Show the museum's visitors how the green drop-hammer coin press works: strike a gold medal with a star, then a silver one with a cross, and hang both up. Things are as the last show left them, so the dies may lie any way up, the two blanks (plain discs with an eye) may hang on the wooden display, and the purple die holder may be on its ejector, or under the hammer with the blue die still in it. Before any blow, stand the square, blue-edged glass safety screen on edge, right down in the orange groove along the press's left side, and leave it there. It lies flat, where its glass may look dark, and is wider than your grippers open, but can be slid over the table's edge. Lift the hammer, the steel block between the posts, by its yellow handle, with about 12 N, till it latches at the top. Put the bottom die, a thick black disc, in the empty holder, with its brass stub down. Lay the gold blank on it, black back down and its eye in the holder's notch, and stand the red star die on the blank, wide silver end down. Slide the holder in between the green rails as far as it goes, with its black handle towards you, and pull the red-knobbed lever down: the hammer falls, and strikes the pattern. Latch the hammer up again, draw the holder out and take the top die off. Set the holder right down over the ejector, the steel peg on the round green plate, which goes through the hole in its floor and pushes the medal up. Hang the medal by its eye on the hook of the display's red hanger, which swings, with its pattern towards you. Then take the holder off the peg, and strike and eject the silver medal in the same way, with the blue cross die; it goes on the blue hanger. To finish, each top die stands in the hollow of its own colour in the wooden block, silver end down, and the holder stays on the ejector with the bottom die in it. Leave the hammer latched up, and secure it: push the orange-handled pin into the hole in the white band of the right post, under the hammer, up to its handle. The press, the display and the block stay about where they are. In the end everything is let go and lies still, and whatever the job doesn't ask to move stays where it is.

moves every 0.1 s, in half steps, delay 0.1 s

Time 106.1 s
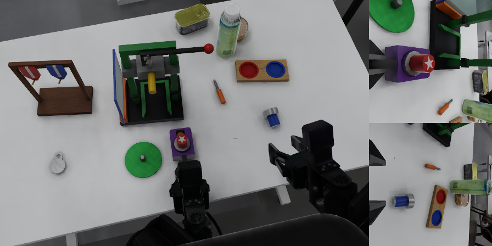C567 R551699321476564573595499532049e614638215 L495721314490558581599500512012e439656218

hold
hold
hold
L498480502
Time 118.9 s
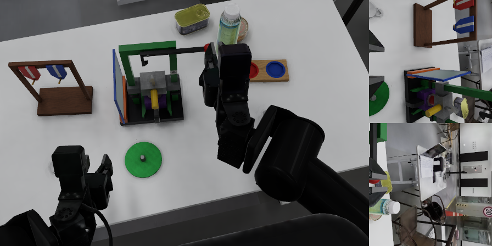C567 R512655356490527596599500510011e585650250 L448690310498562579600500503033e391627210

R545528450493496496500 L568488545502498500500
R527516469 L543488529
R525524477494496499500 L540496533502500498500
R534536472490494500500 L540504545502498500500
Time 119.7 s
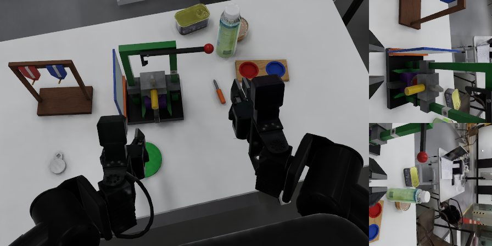C567 R525668343485539591599498517011e601646239 L464690325496560580600500506033e405640223

R544548466486494497500 L551510558
R529526479492496498500 L532500541502498500500
R529526479493496496500 L533502539502498500506
R534534472490494498500 L539508549502498500506
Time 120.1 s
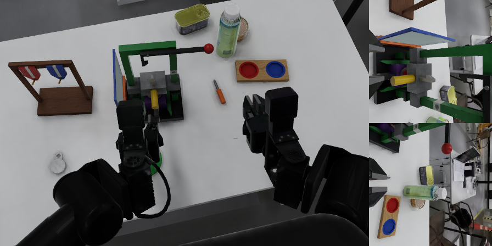C567 R531676337483547587598498521011e608643235 L471692334494559581600500508034e415645229

R544546466488492498500 L549508559
R529528479492496498500 L535500540
R531528480493496496500 L517494518
R536538473490494498500 L505496505
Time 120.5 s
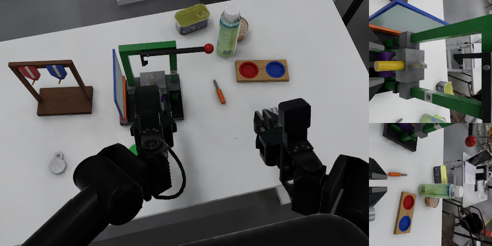C567 R538684331479553582597499525011e614638231 L477694342493558581600500509039e423647235

R543546468489494496500e527476477 L504498501
R531532480493496496500 L504498501
R526524485494498499500 L504498501
R523522486494496499500 L504498501
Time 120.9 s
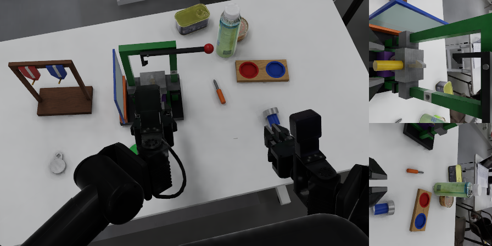C567 R544691326477559578596499529011e618634228 L477694342493558581600500509039e423647236

R524522484495496497500
R519514490496498497500
R514512493496498499500
R511508494
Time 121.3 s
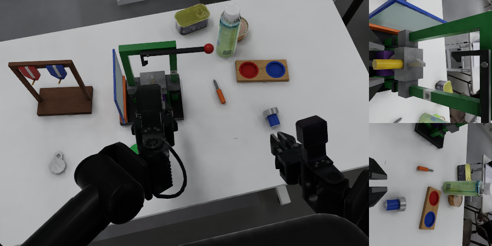C567 R548696323476562575595499531011e621631227 L478694342493558581600500508039e423647236

R511506496
R509508496498498500500
R509508496
R511506498498498498500
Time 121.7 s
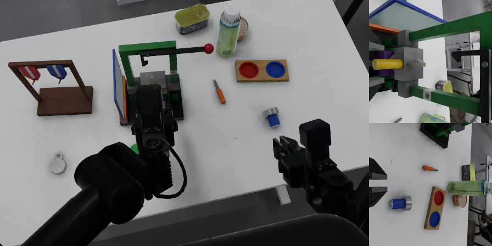C567 R550698321476564573595500532011e622630226 L478694342493558581600500508039e423647236

R506502499
hold
R500496502
R500496502
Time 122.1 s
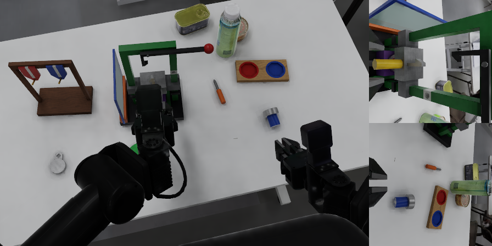C567 R551699321476565572595499532011e622629226 L478694342493558581600500508039e423647236

R499496504
R500496502
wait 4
L500508512502498500500
L497514522
L499516524
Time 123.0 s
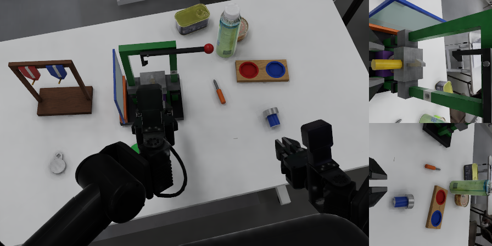C567 R551699321476564573595499532011e623629226 L478695344493558581600501508039e424647236

L497510522
L498506518
L499506516
L499506514
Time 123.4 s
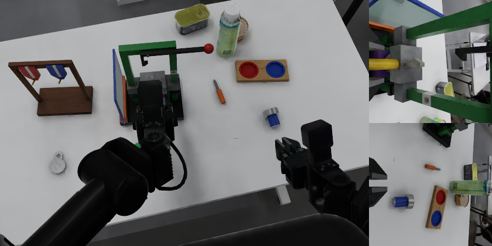C567 R551699321476564573595499532011e623629226 L477697347492558581600501509039e426647239

L499506514
L499506514
L498502510502500498491
L499500506502500498491
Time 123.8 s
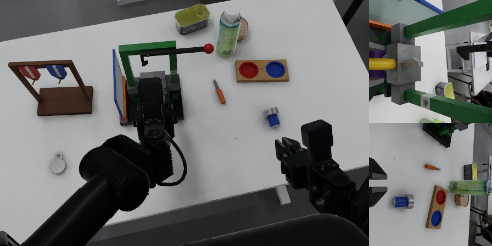C567 R551699321476564573595499532011e623629226 L477699349493558581600501509038e428647240

L497498504500498500463
L498498502500498500468
L500498502500500498481
L500498502500500498485
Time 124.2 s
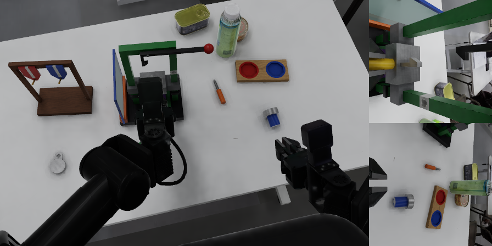C567 R551699321476564573595499532011e623629226 L477699350492558581600501509016e428646240

L500498502500500500485
L500498502500500500485
L500472502
L500444502
L499426504
L499426504
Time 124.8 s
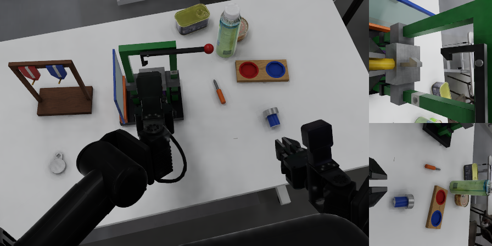C567 R551699321476564573595499532011e623629226 L477693350492558581600501509016e426645241

L499428506
L499428506
L499442506
L499452506
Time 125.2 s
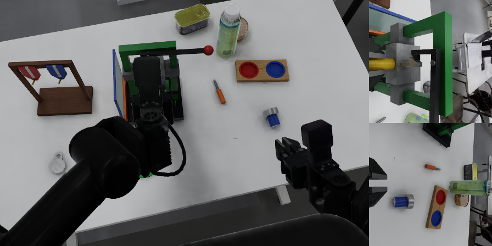C567 R551699321476564573595499532011e623629226 L477681350492559581600501509016e423643243

L499468506
L499480506
L499486506
L499486506
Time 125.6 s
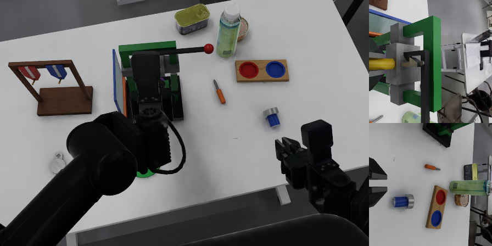C567 R551699321476564573595499532011e623629226 L477678350492559581600501509016e423643243

L499488504
L499490504
L499490504
L499490504
L499496504
L499500504
L500506502
L500510502
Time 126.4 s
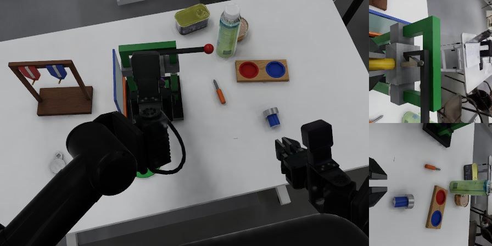C567 R551699321476564573595499532011e623629226 L477678349493558581600501508016e423643243

L498506502502498498524
L498502502502498498524
L500504500500498498520
L501512496498500500506
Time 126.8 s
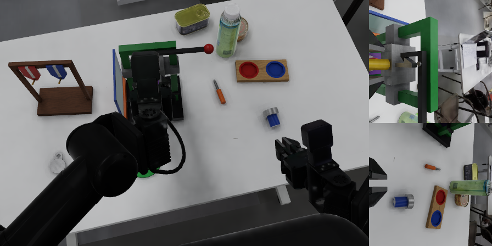C567 R551699321476564573595499532011e623629226 L477677350492556582600501509036e423643243

L501512494
L499512496
L499510496
L501508496
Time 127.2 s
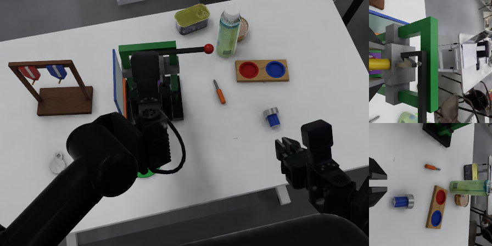C567 R551699321476564573595499532011e623629226 L477677350492557582600501509039e423643243

L503492474
L503474456
L507478438
L506492430
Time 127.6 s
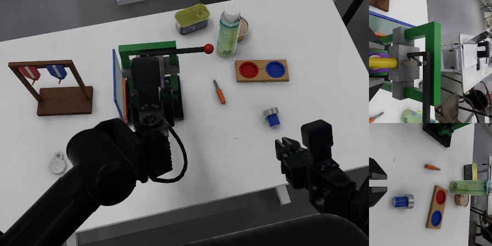C567 R551699321476564573595499532011e623629226 L478674345492557582600500509039e421644240

L505504448
L504534462
L503556468
L505566464
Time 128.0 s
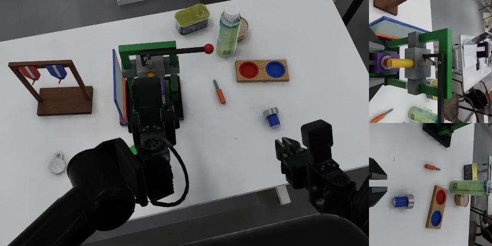C567 R551699321476564573595499532011e623629226 L479677336492556582600500509039e419645234

L503570478
L500574490
L500574492
L502572502
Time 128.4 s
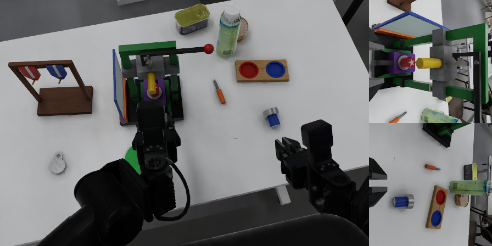C567 R551699321476564573595499532011e623629226 L479690332492557582600500509039e420648229

L500570512e532516494
L500564512e531514496
L499542506
L497526514
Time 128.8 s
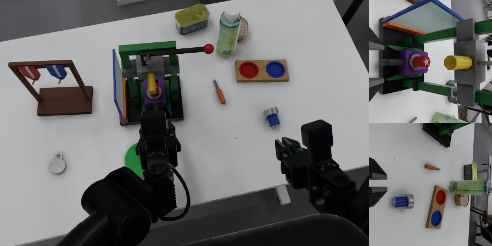C567 R551699321476564573595499532011e623629226 L479703334493557582600501509039e425650228

L499522522
L499518526
L499512524
L498508520
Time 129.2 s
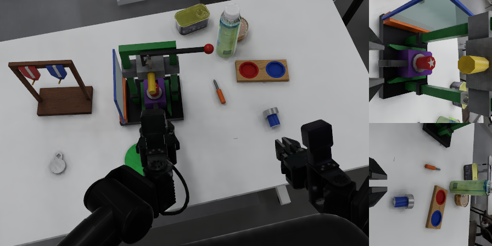C567 R551699321476564573595499532011e623629226 L478708337492558581600501509039e428650230

L499506516
L499506516
L501506516
L499504516
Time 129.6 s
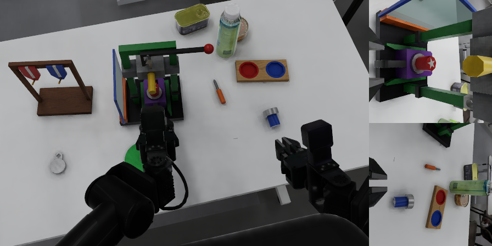C567 R551699321476564573595499532011e623629226 L478711340492558581600501509039e429650232

L500502512
L500498508
L501496506
L501496504
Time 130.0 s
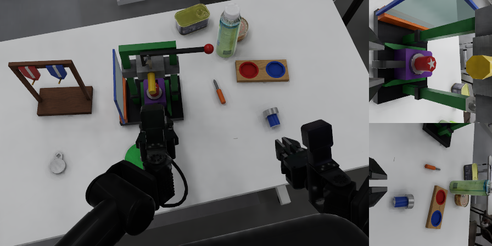C567 R551699321476564573595499532011e623629226 L478712341492558581600501509039e430650233

L501496504
L501498504
hold
hold
hold
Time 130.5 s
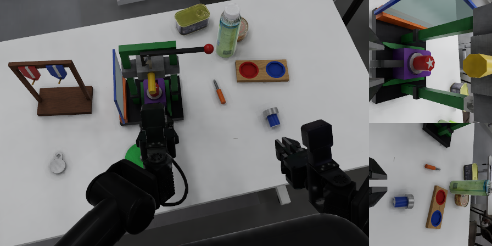C567 R551699321476564573595499532011e623629226 L478711342492557582600501509039e431650233

hold
L498506510
L498512518
L496512520
L499510516
L498508512
